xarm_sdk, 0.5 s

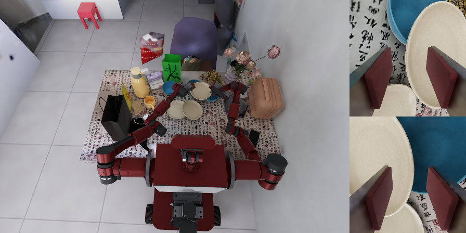R 700 -225 123, 35 34 -87, -38 -80 -47, 33. L 720 -29 124, 45 -39 -80, 20 -83 52, 34. Camera -169 49 1375, 46 3 -89, 3 -100 -2
right.set_servo_cartesian([699.9, -225.5, 122.9, -151.8, -8.8, -30.4])
right.set_gripper_position(309)
left.set_servo_cartesian([720.0, -29.5, 124.3, 147.3, -17.4, 24.4])
left.set_gripper_position(311)

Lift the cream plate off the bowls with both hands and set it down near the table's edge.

right.set_servo_cartesian([704.4, -223.0, 112.8, -151.1, -8.9, -30.4])
right.set_gripper_position(313)
left.set_servo_cartesian([722.3, -34.1, 109.9, 147.3, -17.4, 24.4])
left.set_gripper_position(312)
